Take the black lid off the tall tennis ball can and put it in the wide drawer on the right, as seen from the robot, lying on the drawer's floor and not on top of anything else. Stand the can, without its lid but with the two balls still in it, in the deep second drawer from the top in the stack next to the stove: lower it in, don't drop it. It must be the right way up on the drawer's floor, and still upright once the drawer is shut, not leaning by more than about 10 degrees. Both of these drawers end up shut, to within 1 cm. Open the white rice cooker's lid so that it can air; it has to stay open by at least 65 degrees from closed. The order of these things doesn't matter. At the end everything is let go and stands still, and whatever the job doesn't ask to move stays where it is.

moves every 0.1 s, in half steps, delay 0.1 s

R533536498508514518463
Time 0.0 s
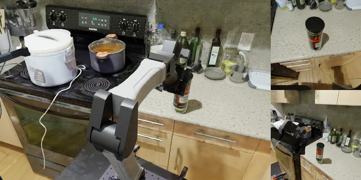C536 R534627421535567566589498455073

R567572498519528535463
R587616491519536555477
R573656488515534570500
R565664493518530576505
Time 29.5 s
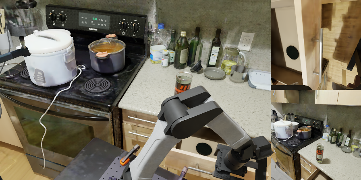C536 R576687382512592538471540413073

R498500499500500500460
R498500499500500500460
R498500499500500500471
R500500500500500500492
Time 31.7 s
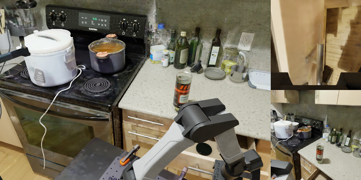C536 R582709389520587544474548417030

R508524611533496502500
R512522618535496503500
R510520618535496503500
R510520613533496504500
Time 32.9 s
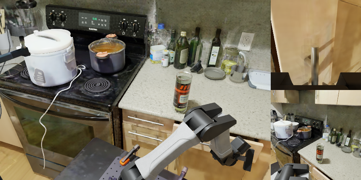C536 R595710428530559575483580443030

R498516559509494505500
R498516559507494503500
R497514557506496502500
R496514554506496502500
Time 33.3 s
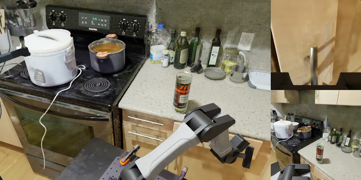C536 R597710434529557577482582446030

R496514548504496501500
R494514547504494501500
R494512547504494501500
R496512548504494501500
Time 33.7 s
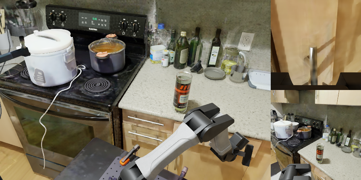C536 R598710437530556578482583447030

R496510550504496501500
R494510547504496501500
R493512540503496503500
R492510538503494503500
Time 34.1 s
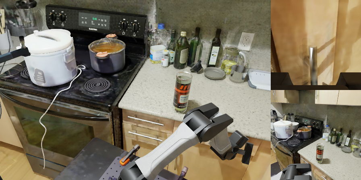C536 R599710439530555578483583447030

R491510533503494503500
R490510532504494501500
R490512532504494501500
R490512532504494501500
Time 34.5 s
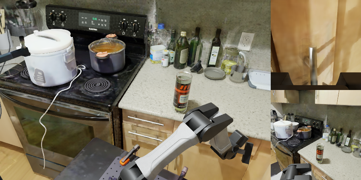C536 R599710440529555578482583448030

R489510528
R486510518
R484512509
R484512507
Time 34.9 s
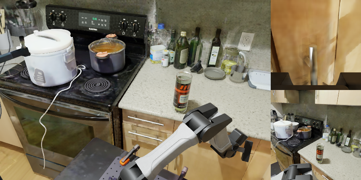C536 R600710442529554579483584449030

R477496482492496505500
R468480455484496509500
R450458435475492503500
R453426417471486491500
R442408413463474473500
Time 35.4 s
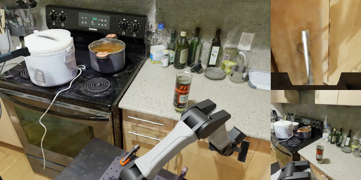C536 R591709439521563575478578441031

R431396417459460456500
R428392420456452447500
R421400426454448441500
R416422439455440439500
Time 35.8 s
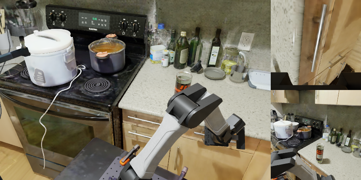C536 R574690428514575565504565424031

R416442446453436439500
R418462457458422432500
R418470462462408427500
R421478471465398424500
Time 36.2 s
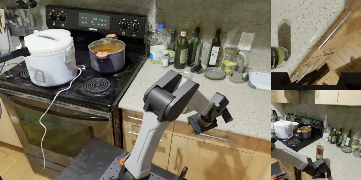C536 R557680428512581557552544426031

R424484479466394422500
R428488487467392420500
R430492488467392420500
R433492489467392420500
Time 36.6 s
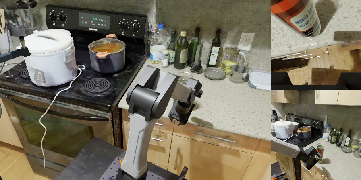C536 R542677432509584554591515462031

R440492489467392420500
R445494493467392419500
R450494496469392419500
R461508496471396420500
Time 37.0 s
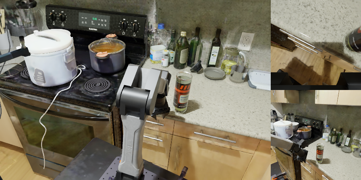C536 R523676439507587549593476529031

R471522497472400423500
R487550501478424436500
R493578506484446449500
R503618499483462457500
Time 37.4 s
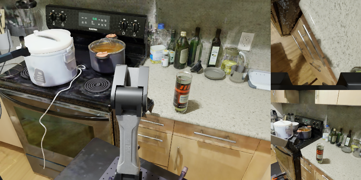C536 R513679447511585552560452565031

R505640491481468460500
R508646490482468463500
R510644491483470466500
R516632493487474467500
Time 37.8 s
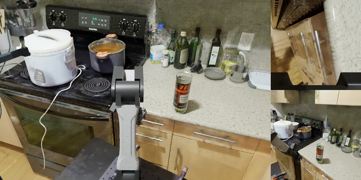C536 R509697453513583555542446573031

R519622495488480470500
R529608498496488473500
R532594510502494477500
R537580521508500480500
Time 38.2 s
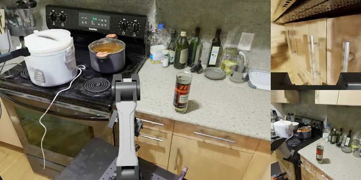C536 R507718457515581557528441576031

R538576523510502480500
R535552505502502484500
R533528487494502487500
R530506484494504489500
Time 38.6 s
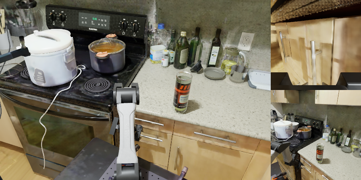C536 R508729462517576563525435572031

R530498488496504488500
R529500486495504490500
R528502483495504490500
R525502484495502492500
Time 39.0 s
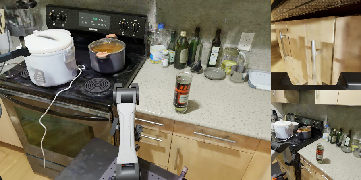C536 R509729462519576563524434572031

R518504486496502494500
R514506486
R511506487
R507506488
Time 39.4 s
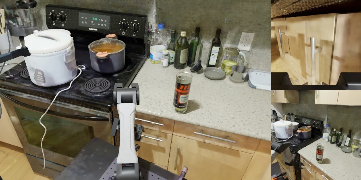C536 R511728462521575562522434572031

R504506491
R500504496
hold
hold
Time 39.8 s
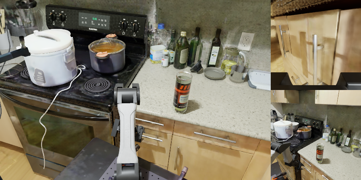C536 R511729461522576561522435573031

hold
R501512509
R504524519
R504530527
R503522536
R500512539
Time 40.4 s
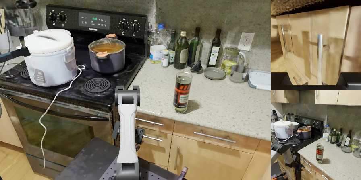C536 R512735461522577560523436574031

R498502533
R497502529
R500504528
R500508528
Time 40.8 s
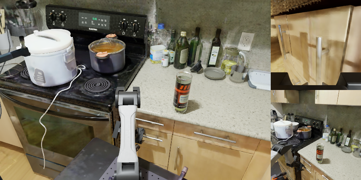C536 R513736463522577560522436573031

R500508528
R498508527
R497504525
R496500522
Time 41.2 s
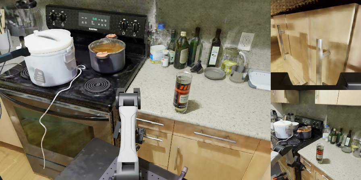C536 R513738465523577560523436573031

R496496520
R496494520
R496494520
R496494520
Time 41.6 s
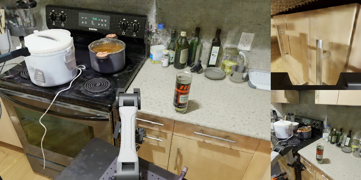C536 R513738465523577560522436573031

R496496516
R497498507
hold
hold
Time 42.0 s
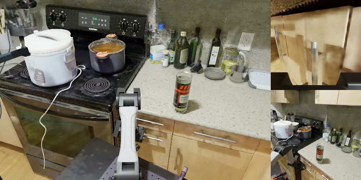C536 R513737468522576561522435572031

R498502499500500500469
R500500500500500500469
R498500499500500500485
R499500502500500500491
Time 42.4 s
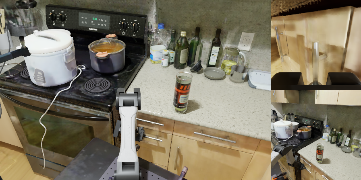C536 R513738467522576561522435573010

R499500502500500500491
R499498502500500500491
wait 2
R491500479497500501491
R483500455493500502491
R474500428485500505491
R471500403478502507491
R464498389469502509491
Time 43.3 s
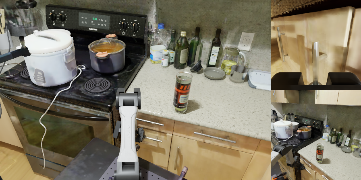C536 R512738464520577561522436574010

R461496384464504510491
R468496406471504508491
R469498409470504510491
R468500400466504510491
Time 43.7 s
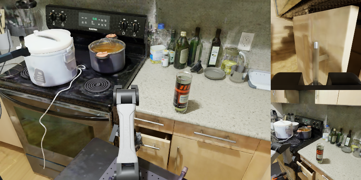C536 R507738451516586548525450583009

R473500414470504510491
R466498405468504511491
R462500393465504512491
R471498409472504511491
